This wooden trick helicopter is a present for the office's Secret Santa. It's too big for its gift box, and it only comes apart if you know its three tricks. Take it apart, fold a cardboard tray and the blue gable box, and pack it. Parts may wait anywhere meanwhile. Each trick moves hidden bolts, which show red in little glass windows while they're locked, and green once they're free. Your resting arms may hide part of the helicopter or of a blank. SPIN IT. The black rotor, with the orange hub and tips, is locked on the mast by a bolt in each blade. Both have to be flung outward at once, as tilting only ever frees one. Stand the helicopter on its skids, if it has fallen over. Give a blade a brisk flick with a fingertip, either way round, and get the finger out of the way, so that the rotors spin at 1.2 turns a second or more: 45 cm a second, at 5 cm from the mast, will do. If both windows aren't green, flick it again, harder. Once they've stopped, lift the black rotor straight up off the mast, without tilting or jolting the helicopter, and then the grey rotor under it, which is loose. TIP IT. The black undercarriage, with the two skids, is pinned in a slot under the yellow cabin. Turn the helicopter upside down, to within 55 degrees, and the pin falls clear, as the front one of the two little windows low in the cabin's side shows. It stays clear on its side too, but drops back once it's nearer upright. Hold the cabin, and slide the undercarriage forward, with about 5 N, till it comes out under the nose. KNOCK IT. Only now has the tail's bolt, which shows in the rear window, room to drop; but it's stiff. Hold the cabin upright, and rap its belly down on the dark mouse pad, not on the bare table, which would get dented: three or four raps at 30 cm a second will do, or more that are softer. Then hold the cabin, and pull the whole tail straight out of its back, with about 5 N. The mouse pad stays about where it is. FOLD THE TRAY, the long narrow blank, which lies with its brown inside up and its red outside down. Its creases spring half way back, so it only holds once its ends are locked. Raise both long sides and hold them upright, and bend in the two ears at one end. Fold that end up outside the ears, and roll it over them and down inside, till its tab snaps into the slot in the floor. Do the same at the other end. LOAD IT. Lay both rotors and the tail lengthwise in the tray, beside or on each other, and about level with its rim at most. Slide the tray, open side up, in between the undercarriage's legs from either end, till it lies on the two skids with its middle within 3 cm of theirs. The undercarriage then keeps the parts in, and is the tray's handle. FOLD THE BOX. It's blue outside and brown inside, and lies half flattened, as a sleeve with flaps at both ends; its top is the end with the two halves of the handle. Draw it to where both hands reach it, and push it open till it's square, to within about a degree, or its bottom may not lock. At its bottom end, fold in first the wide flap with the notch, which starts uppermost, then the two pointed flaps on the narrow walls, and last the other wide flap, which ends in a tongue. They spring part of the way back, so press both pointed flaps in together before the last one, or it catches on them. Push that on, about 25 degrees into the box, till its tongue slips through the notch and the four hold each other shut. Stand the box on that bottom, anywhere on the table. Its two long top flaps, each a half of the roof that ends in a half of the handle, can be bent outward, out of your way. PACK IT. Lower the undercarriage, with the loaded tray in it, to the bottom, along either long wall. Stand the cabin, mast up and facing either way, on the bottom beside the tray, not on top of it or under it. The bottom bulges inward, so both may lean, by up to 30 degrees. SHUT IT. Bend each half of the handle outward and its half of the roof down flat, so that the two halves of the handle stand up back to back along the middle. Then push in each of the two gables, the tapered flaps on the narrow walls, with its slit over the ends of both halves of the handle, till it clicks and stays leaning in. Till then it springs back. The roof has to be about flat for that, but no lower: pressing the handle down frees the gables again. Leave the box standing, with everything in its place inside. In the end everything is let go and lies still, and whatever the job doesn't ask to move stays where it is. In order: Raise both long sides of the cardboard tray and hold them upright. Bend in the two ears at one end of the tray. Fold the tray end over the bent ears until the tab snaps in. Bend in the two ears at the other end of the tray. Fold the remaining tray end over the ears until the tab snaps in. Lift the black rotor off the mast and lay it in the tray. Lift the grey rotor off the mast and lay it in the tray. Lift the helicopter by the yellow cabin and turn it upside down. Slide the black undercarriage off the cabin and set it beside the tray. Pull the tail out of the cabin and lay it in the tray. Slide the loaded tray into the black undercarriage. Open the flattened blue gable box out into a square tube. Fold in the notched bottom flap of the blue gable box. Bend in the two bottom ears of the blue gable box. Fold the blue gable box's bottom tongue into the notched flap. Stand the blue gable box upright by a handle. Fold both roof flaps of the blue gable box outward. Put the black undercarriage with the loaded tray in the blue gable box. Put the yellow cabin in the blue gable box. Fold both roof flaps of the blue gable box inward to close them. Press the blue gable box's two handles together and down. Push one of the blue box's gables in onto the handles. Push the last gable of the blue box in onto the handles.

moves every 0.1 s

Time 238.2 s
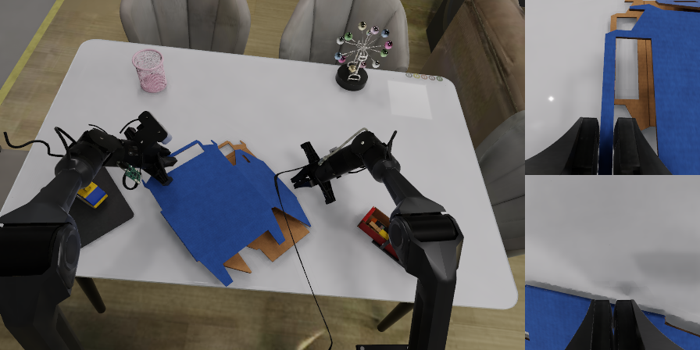C559 R537701365440580502542535416000 L458682369547576545563508423009

R499506501 L513503495495501492500
R499506501 L512502495495500491500
R499506501 L512502495496501492500
R499506501 L512503495496501492500
R499505500 L513503495496501492500
R500504499 L513502495495501492500
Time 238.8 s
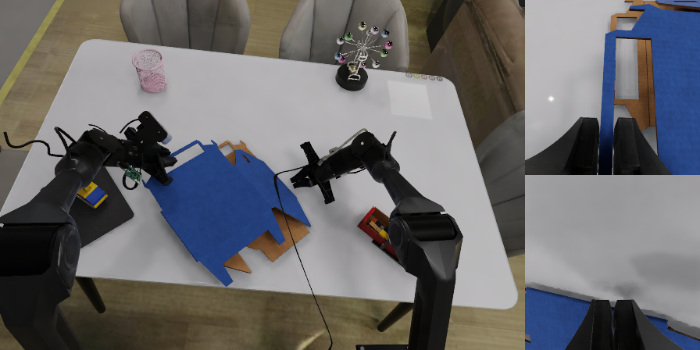C559 R537702366439579503542535416000 L458682369547576545563508423009

R500503499 L512503495495501492500
R500503499 L512503495495500491500
R500503499 L512502495496501492500
R500503499 L513502495496501492500
R500503499 L513503495495501492500
R500503499 L512503495495501492500
R500503499 L512503495495500491500
R500502499 L512503495496501492500
